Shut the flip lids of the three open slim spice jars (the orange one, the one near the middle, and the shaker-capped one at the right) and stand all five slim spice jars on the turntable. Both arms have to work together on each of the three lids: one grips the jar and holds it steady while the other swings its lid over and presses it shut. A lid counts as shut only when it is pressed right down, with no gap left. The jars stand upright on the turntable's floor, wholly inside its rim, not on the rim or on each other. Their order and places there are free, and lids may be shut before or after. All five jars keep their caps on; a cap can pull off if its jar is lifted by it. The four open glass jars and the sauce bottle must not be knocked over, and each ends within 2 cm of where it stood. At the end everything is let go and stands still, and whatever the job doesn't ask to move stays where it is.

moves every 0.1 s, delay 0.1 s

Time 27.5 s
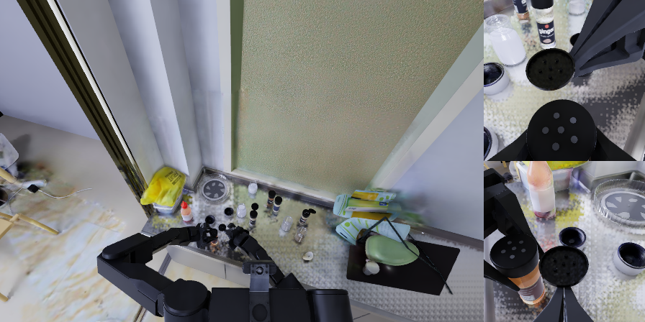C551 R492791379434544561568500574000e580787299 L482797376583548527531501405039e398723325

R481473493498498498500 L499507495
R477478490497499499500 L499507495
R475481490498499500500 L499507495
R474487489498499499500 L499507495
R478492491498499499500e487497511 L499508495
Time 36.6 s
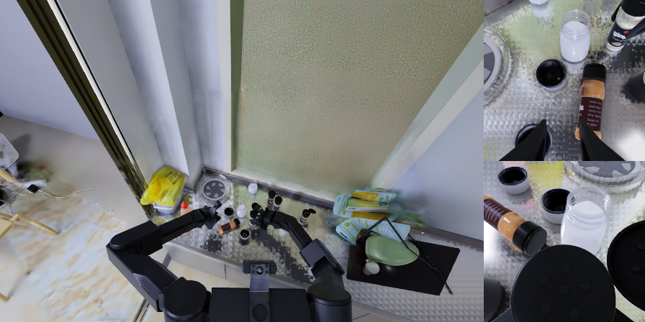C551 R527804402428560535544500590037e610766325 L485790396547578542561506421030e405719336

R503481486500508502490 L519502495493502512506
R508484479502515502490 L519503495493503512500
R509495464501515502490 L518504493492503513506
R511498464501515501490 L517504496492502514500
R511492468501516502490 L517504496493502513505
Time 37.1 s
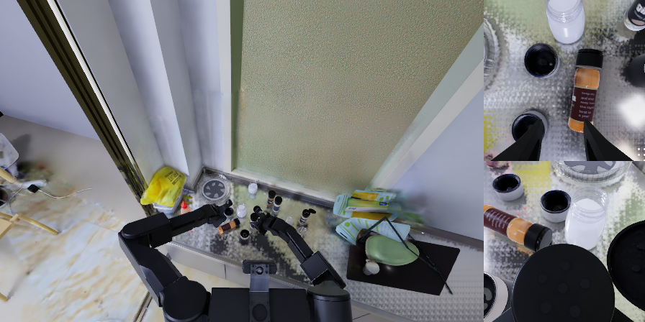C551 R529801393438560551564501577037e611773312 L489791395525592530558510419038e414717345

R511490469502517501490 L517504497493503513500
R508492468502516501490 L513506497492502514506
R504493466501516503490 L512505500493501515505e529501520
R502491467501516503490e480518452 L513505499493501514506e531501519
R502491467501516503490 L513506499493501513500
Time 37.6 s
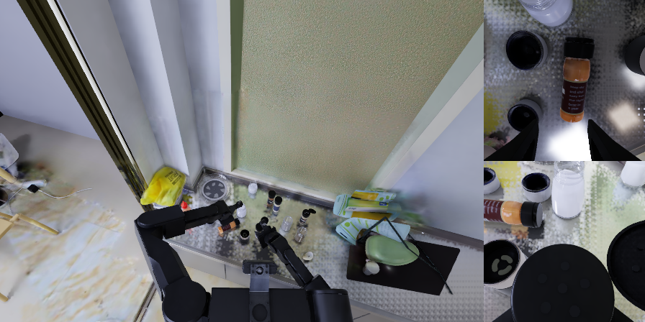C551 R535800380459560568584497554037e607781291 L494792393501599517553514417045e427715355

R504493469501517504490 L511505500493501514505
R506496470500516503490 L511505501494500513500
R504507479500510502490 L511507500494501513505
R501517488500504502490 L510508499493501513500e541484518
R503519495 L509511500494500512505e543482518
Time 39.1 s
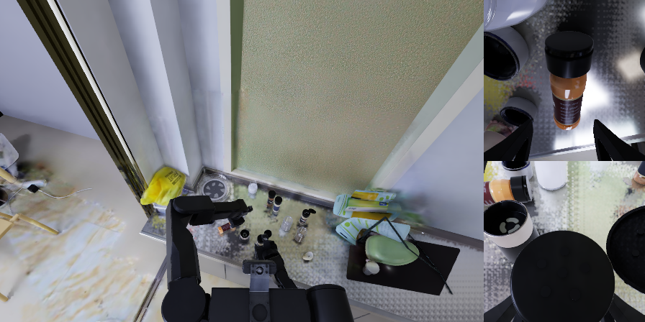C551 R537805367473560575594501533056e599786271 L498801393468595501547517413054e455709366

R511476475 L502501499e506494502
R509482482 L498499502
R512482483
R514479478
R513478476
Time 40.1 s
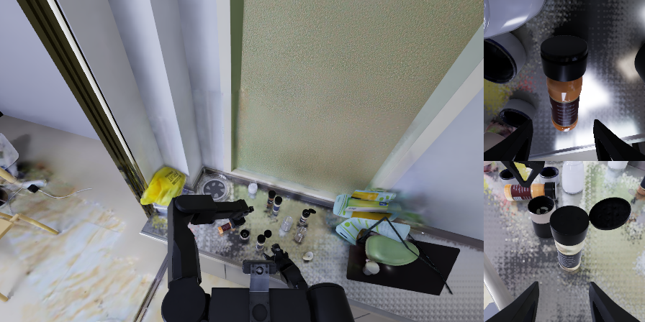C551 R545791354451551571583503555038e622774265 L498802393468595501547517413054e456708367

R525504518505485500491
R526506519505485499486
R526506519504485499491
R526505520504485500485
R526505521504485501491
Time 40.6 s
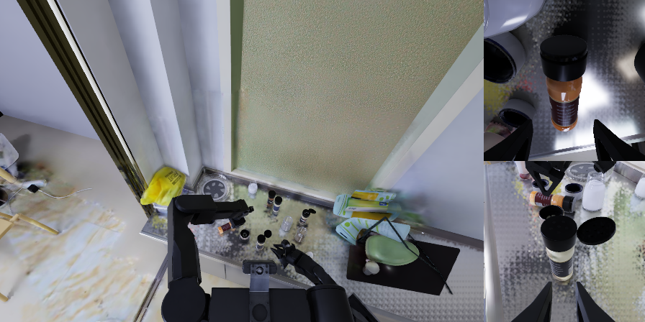C551 R552792359428541556562502579015e637763276 L498802393468595501547517413054e456708367

R522506517501492499495
R519508515500494498495
R510504509501490502495e505492516
R514503515502492501500
R515504514501497499500
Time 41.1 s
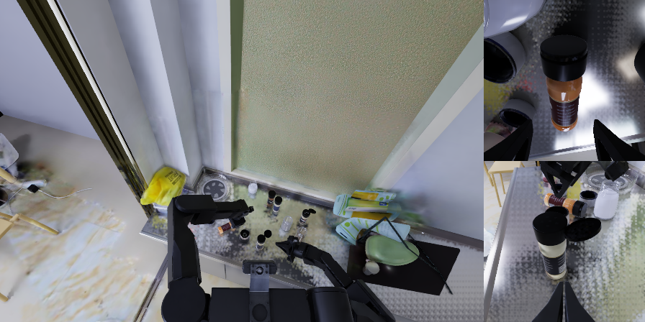C551 R556793364417536542546502589001e642757285 L498802393468595501547517413054e456708367

R510503510501499498496
R503503506
R500503507501498498500
R498503508
R498502509501499500500
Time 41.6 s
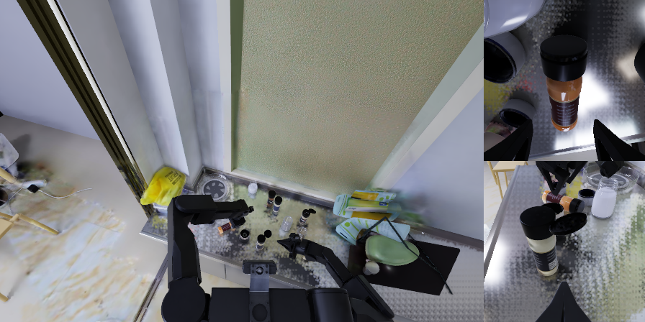C551 R558795367417538541544500590000e642757288 L498802393468595501547517413054e456708367

R498501505
R500500504
R501499503
R501499503
R501499503
R501499503
R501499503
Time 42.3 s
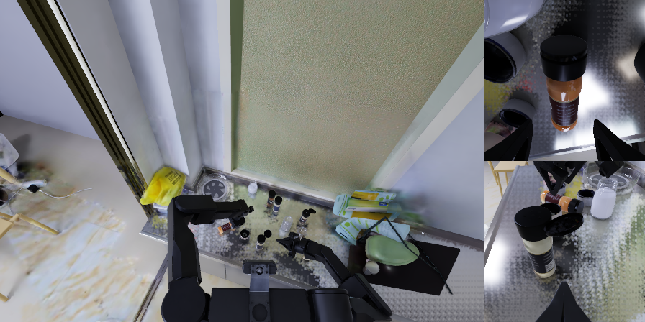C551 R557795368416537541544500590000e641758290 L498802393468595501547517413054e456708367

hold
hold
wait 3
L500508501
L499515502
L498522502
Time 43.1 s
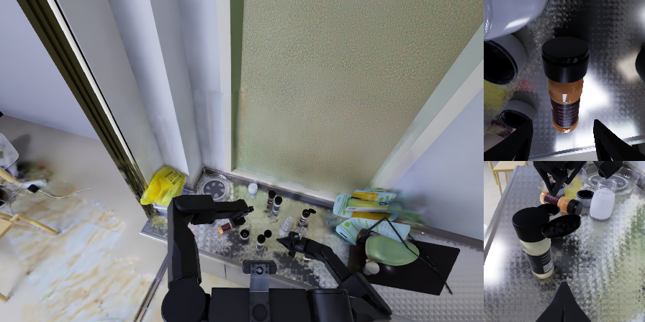C551 R557795368416537541544500590000e641757290 L498802395468595502547518414054e457709367

L499528498
L500531494498500500500
L499529495
L499522497
L500518497e501519496
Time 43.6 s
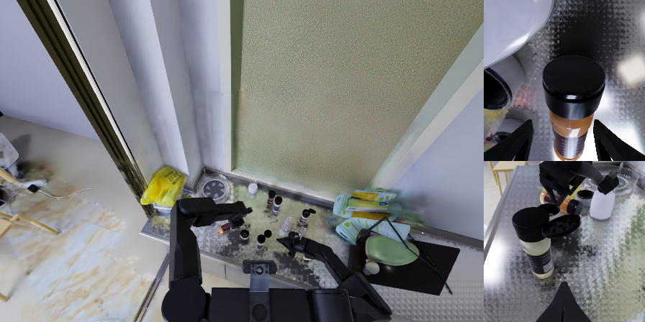C551 R557795368416537541544500590000e641757290 L497811396469595502548517414054e459714366

L502514495499500501494e499517497
L504512492498499499494
L501508494498500499492
L501506496
L500506496499499500478
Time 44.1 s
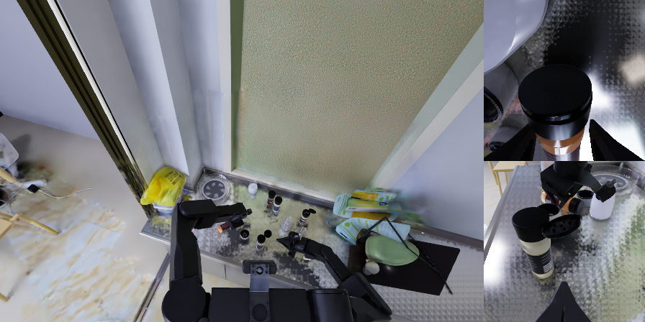C551 R557795368416537541544500590000e641757290 L497813396468595502547518414044e459717366

L500506496499499500480
L501507495499500500488
L500507495499500500488
L501496493499501500488
L502485491
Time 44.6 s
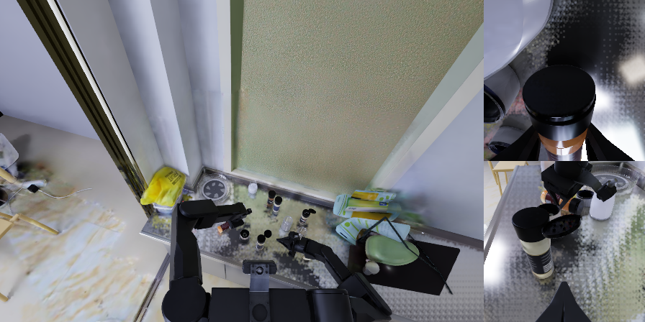C551 R557795368416537541544500590000e641757290 L496813396467595501548518414037e458717366

L501474498502499498490
L497464509507497495490
L488462525513493493490
L484468531516492491490
L483476528516491491490
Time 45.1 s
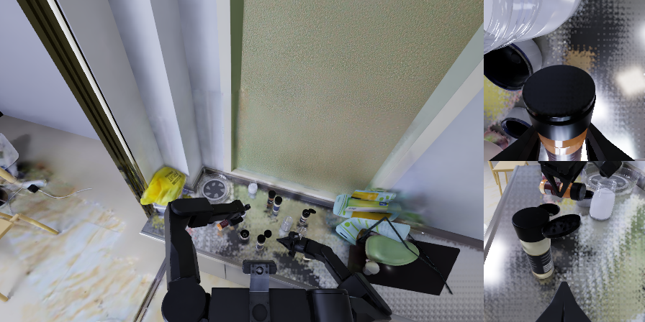C551 R557795368416537541544500590000e641757290 L494803400475596511557524421038e450712365

L483477526515491491490
L485476528516492491490
L484475530517492491490
L483477528516491491490
L483480527515491491490
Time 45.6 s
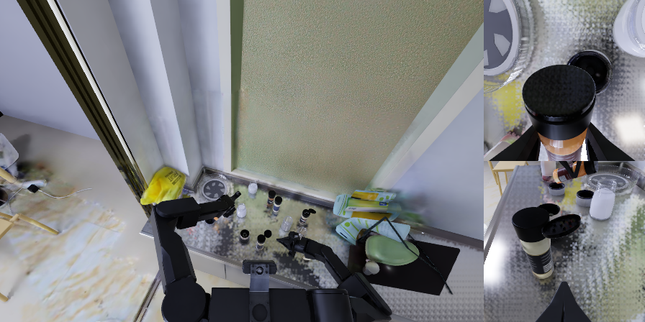C551 R557795368416537541544500590000e641757290 L486795414487593535573533440038e438711361

L484485526515491491490
L483490524515491492490
L482498521514491492490
L480499522514490491490
L479498525514489491490
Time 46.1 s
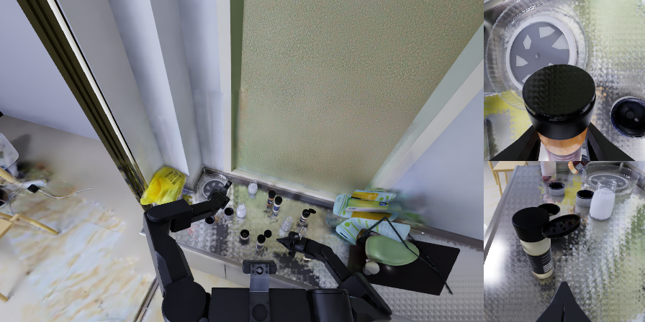C551 R557795368416537541544500590000e641757290 L481790426496581558586533460038e431715357

L476497527514489492490
L476497526514489492490
L476499525514489491490
L476500525514489491490
L475500525513488492490
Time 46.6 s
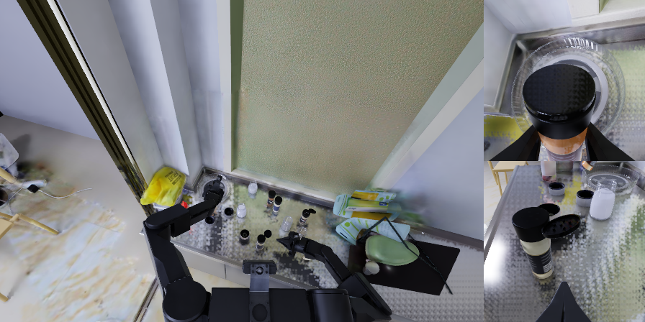C551 R557795368416537541544500590000e641757290 L473788440497563578595525483038e430724354

L478502525513489491490
L483502526514490491490e510527495
L487507525514490491490e516529497
L486511525514489490490
L483513524512489491490
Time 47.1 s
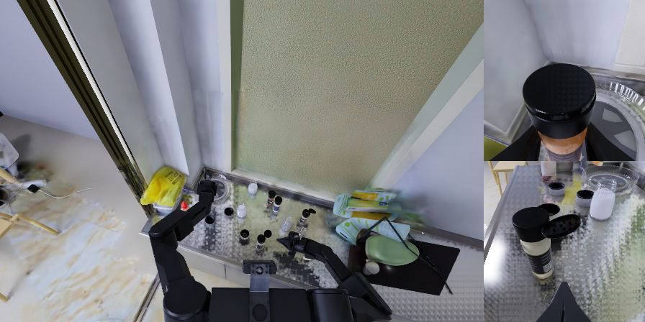C551 R557795368416537541544500590000e641757290 L464789453491541591599511505038e433735352

L481511522511490492490
L484510515507492495490
L489514507502495498490
L495515503501498498490
L499515502
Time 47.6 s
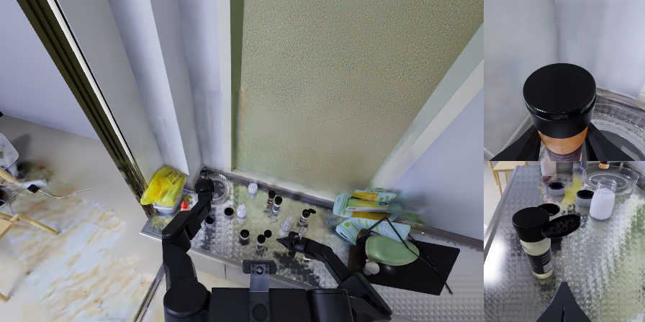C551 R557795368416537540544500590000e641757290 L459793460486530594599501514038e442740353

L500514501500498499490
L500510501
L501508501
L500508501501499499504
L501508500
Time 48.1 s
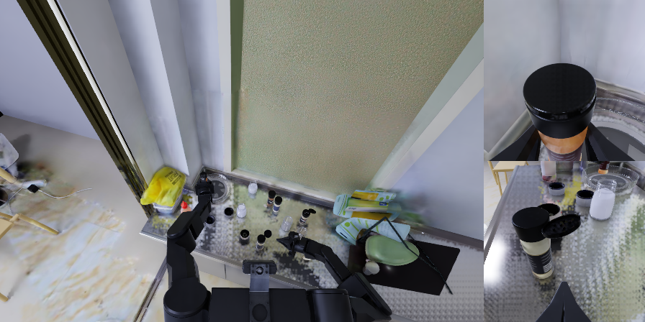C551 R557795368416537540544500590000e641757290 L458797461485528595599501516037e446742354

L503509499499499499490
L504506500
L503503500499500499504
L503503500
L503503500499500499490
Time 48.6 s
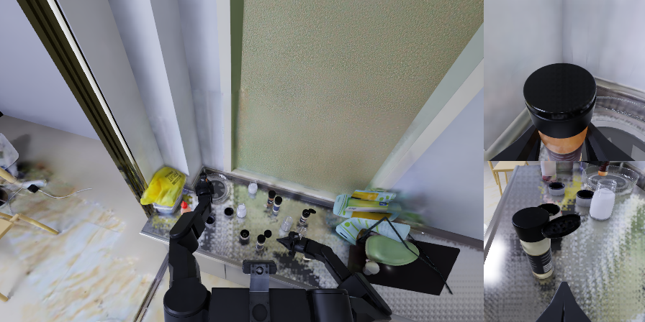C551 R557795368416537540544500590000e641757290 L458799461484528595599500517037e448743354

L503503500
L503503500499500500504
L503503499
L502502499
L503502499499500499514
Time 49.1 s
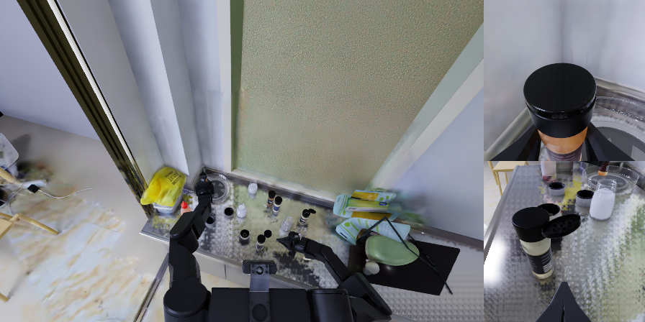C551 R557795368416537540544500590000e641757290 L458799461484528595599500516037e449743354

L503502499499500499506
L502501499500500500511
L503501499500501500506
L504499494500501500505
L503497488
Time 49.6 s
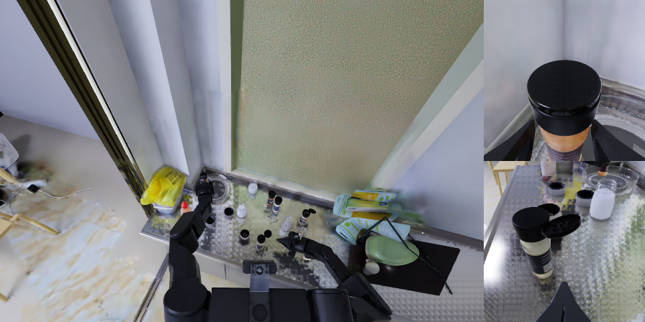C551 R557795368416537540544500590000e641757290 L458800460482529594598501518050e446743353

L507492477
L502487469
L503488476
L515490477501505498500
L520489473501506499500
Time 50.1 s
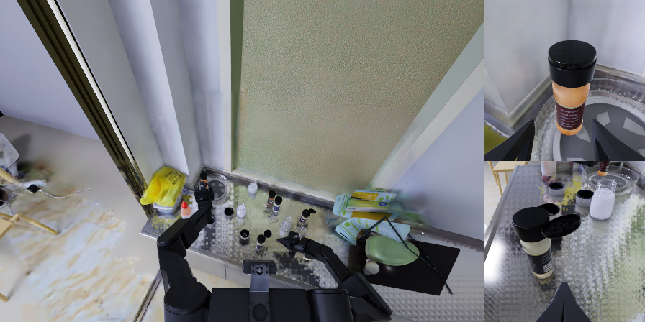C551 R557795368416537540544500590000e641757290 L459797448482530594598500519050e435746346

L523491471501508499500
L517496470500508500500
L519496470500508501500
L523496468499510500500
L518497478499507499500
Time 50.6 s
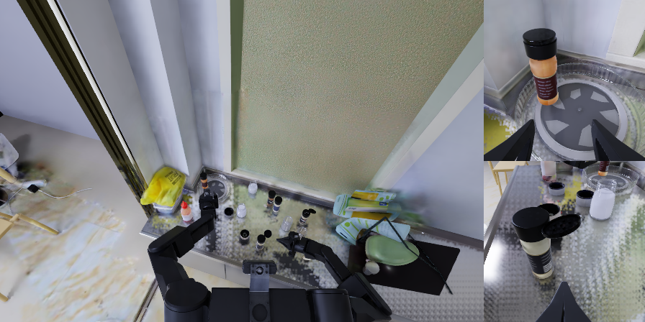C551 R557795368416537540544500590000e641757290 L471796434495532595600499506050e428748340

L514496479500507500500e490504489
L516495475500507501500
L519500467499508500500
L513497478500506500500
L513496479500506500500
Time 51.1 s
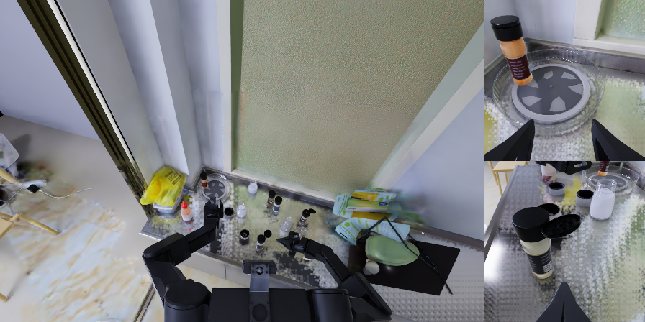C551 R557795368416537540544500590000e641757290 L480796422506533594600499494050e424750335

L515496475500507501500
L519499467499509501500
L514500476499507500500
L513498477499506500500
L514496475500507501500
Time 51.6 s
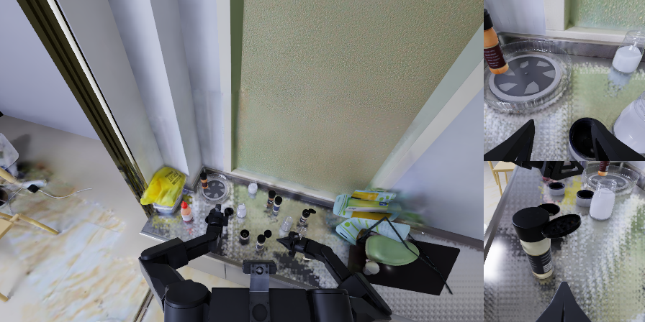C551 R557795368416537540544500590000e641757290 L488795412515534593599499484050e422751333

L520497468500509500500
L513500476499506500500
L513500477499506501505
L514497475500507501505
L520498468499509501500e496504492
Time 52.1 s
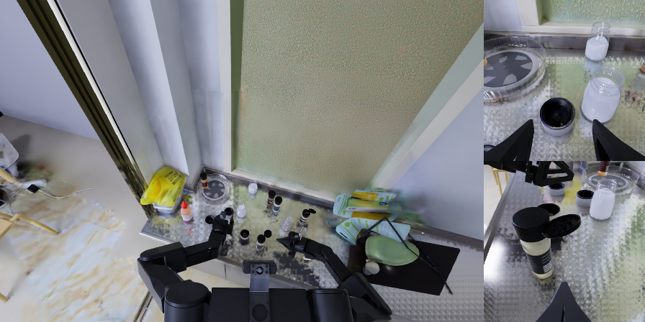C551 R557795368416537540544500590000e641757290 L497795400527535590596499472054e421752332

L512499477499506501500e497504493
L511501477498505499500
L514498475499507501500
L520497468499509501500
L513499476499506500500
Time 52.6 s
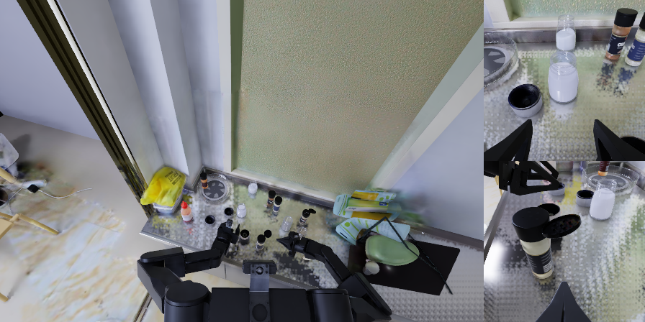C551 R557795368416537540544500590000e641757290 L506794387537537585592500460054e422753330

L513499478500506500500
L516499474500507501500
L523499466498509500500
L516498476499506499500
L519497477500506499500
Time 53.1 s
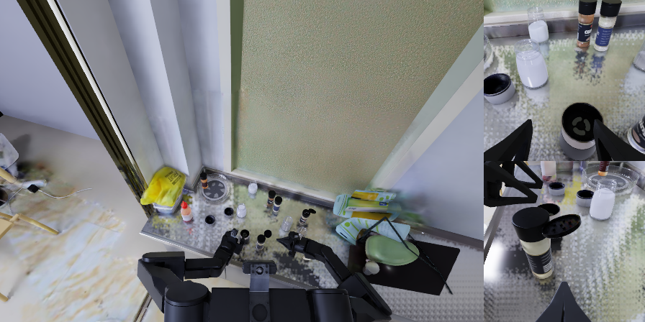C551 R557795368416537540544500590000e641757290 L513795375545539580587500451054e423755330

L521497473500507500500
L527498465498510500500
L520497476499507499500
L518497480499506499500e507506499
L517498481500506500500
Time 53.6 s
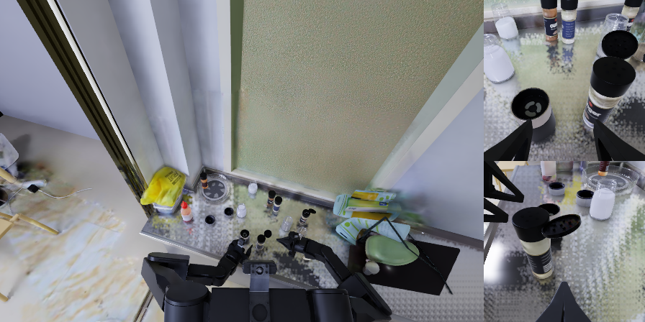C551 R557795368416537540544500590000e641757290 L522795365552540575582501442054e427757331

L519499478499506499500
L517499480499506500500
L513498485499505500500
L508497491500503499500
L507497500
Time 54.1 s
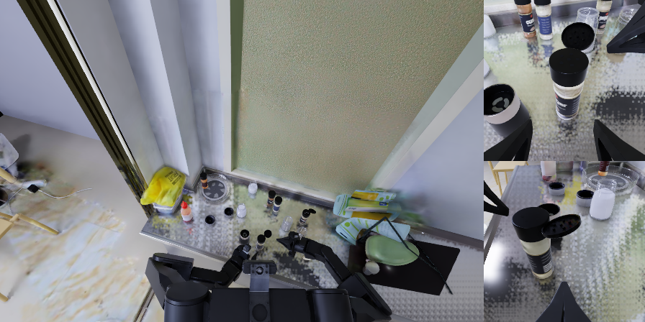C551 R557795368416537540544500590000e641757290 L528795357558542570577500436054e431759332

L507499504
L508500505
L506502506
L505503507
L505502509
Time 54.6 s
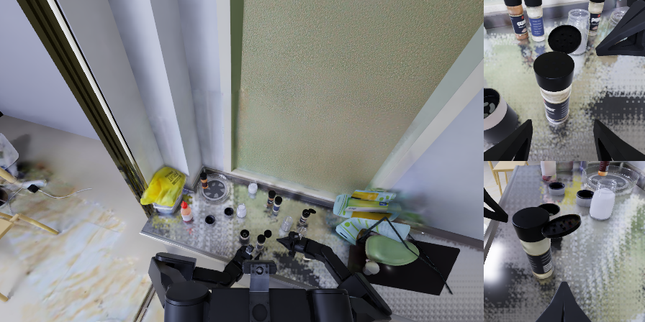C551 R557795368416537540544500590000e641757290 L531796357559541569576499435054e433760332

L505501508
L501499507
L499498505
L499498505
L499498505
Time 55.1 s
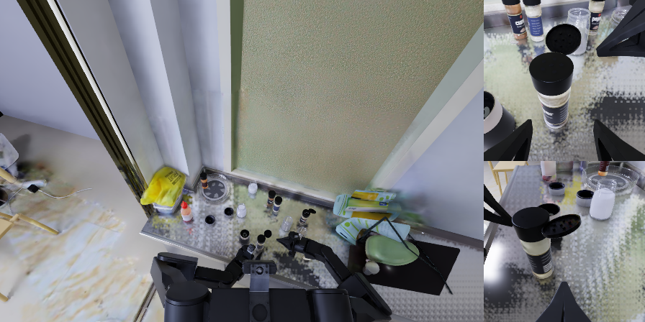C551 R557795368416537540544500590000e641757290 L533797358559541569576499435054e435761333

L499498504
L499498504
L499499503
L499499503
L499499502
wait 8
L502503507
L503505515
L505508522
L510508521
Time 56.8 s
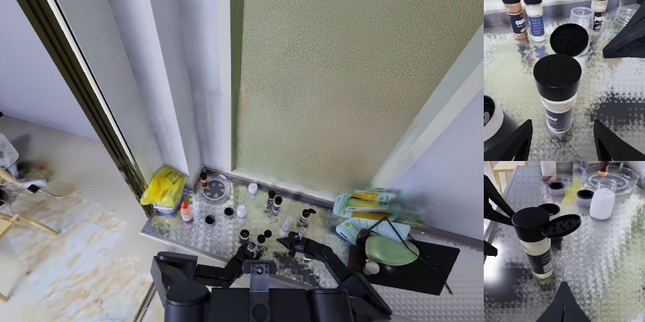C551 R557795368416537540544500590000e641757290 L533799363559541569576499435054e435760334

L515509517
L516509517
L512507515
L509505512
L505503506500501500493
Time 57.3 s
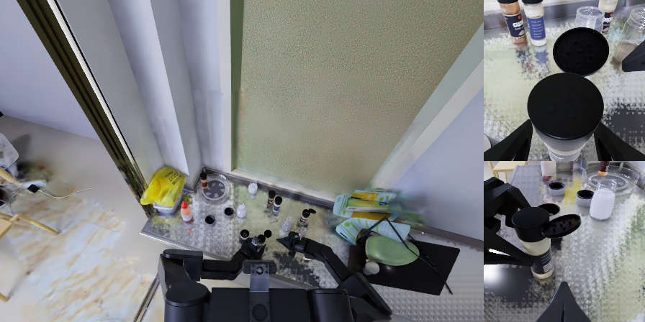C551 R557795368416537540544500590000e641757290 L539802370559541569576499435054e440761336

L503502503500501500493
L501500502501500500491
hold
R492501504 L502500500500500500479
R483502508 L502500500500500500481
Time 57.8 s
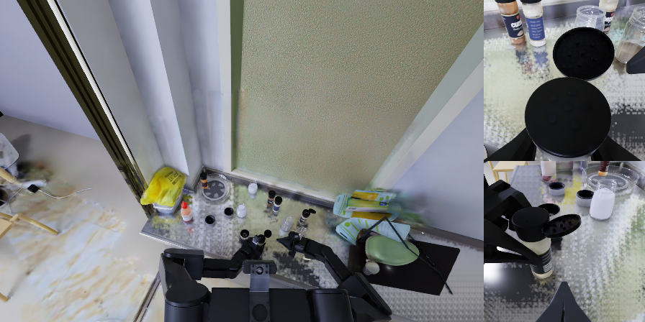C551 R557795369416537540544500590000e640759291 L539803370560541569576499435037e441761337

R474502512 L502500500500500500488
R470503512 L502500500500500500488
R479497510 L502500500500500500488
R487491508
R494483504499500499500
